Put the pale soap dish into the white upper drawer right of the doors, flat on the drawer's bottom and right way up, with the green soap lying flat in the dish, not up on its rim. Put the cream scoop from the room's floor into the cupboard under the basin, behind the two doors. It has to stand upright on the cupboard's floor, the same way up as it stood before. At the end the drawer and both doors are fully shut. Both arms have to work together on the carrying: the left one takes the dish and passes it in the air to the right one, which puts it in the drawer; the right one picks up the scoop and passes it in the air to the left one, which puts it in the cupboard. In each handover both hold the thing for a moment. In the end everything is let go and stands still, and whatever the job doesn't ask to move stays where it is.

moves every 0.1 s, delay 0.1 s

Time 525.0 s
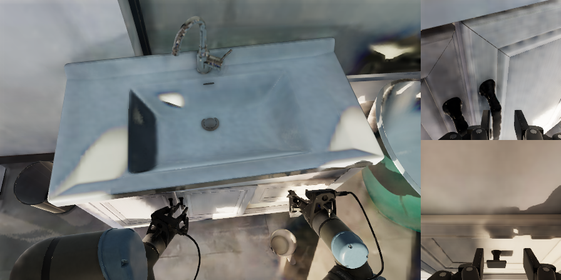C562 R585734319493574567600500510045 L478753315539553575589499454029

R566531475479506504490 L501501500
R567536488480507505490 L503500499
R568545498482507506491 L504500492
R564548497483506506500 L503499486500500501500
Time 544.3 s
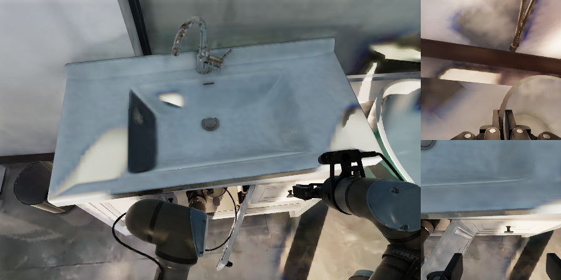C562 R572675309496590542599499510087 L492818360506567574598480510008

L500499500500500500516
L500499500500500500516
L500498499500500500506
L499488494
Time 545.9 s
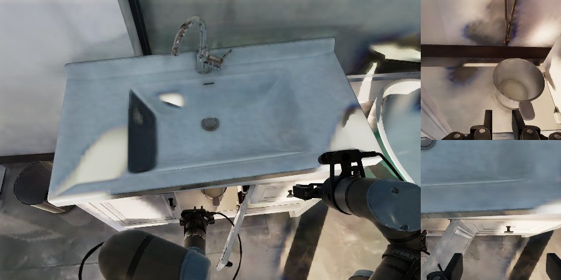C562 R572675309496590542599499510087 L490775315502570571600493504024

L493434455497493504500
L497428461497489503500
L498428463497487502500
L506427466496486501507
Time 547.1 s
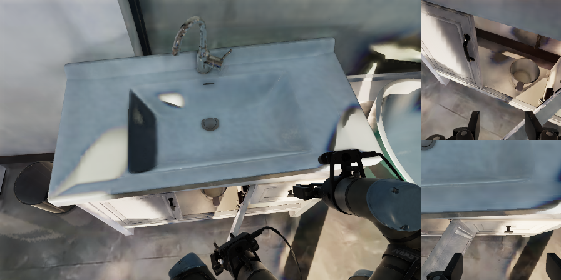C562 R572675309496590542599499510087 L519718276467578553585500553051

L539538480501493501500
L515547491500496501500
L506540497
L497523501
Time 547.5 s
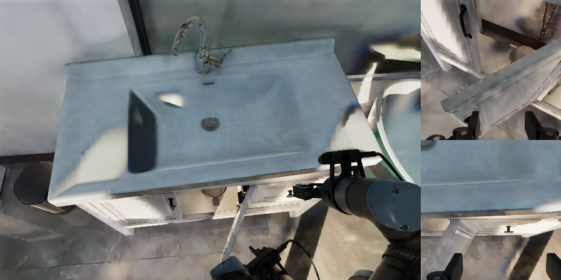C562 R572675309496590542599499510087 L528731271462577551581501559051

L498511500
hold
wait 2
L490500504500501500500
L481500508
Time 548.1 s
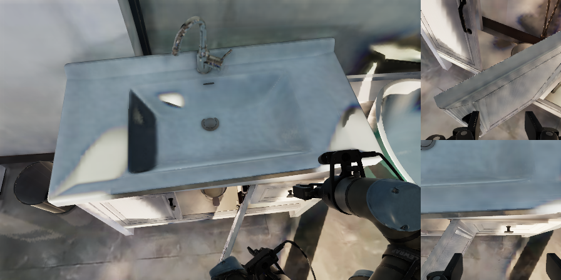C562 R572675309496590542599499510087 L527734271462577551581501558051

L468498517502505501500
L463497523504509501500
L457497533505513502500
L457497538505514502500
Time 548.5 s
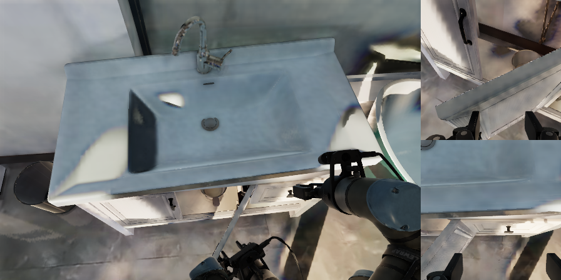C562 R572675309496590542599499510087 L515734279467575557586500550051

L459498544505515503500
L462498547506515503500
L469498551506515502500
L473499554506515502500
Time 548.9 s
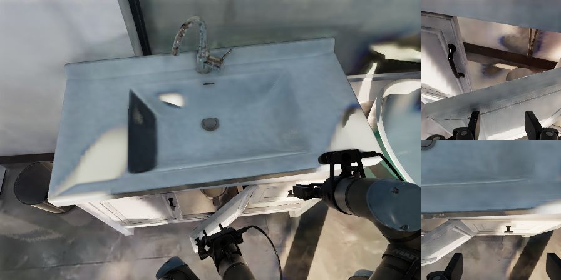C562 R572675309496590542599499510087 L501733295476570568594500534051

L481500553505515502500
L485500552505514502500
L493500541504511501500
L496500532503509500500
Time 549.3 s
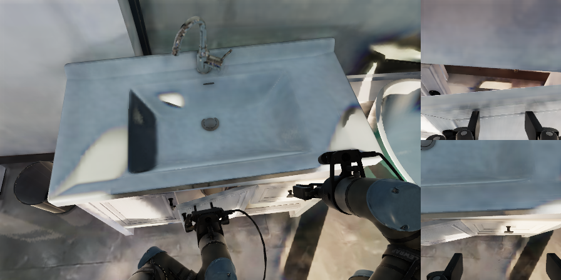C562 R572675309496590542599499510087 L496733312486565574598500518051

L500500521502506500500
L499500518502505500500
L500500510
L500500505
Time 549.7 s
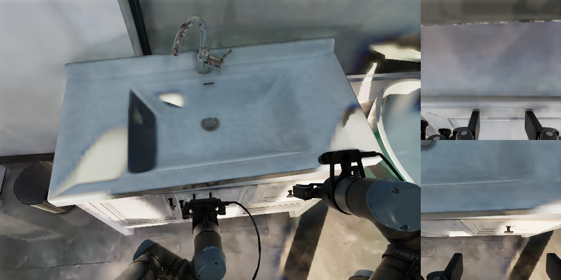C562 R572675309496590542599499510087 L495733320493563577600500510051

hold
hold
hold
hold
L500500500500500500476
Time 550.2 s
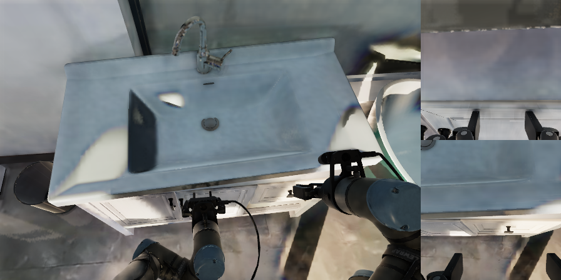C562 R572675309496590542599499510087 L495733320493563577600500510051

L500500500500500500476
L500500500500500500477
L500500500500500500493
L501497489
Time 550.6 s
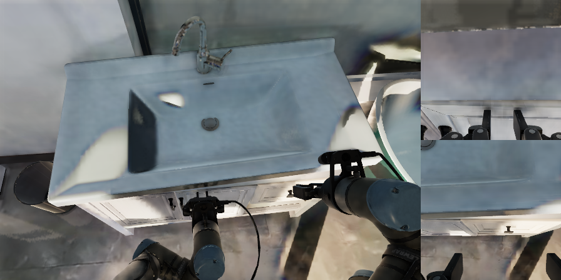C562 R572675309496590542599499510087 L495733320493563577600500510027

L503494477
L500484465498500500509
L495476462496500500509
L483462464492500499531
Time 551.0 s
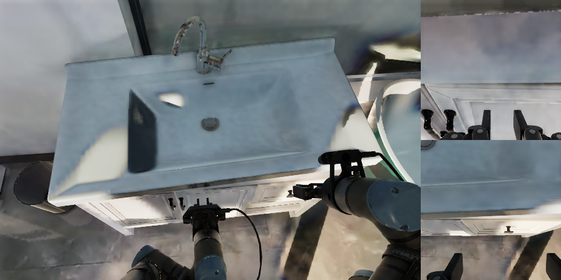C562 R572675309496590542599499510087 L495728310492565576599500510036

L474454468489500499523
L469449473488500498540
L470451475488500499528
L478462481491500499528
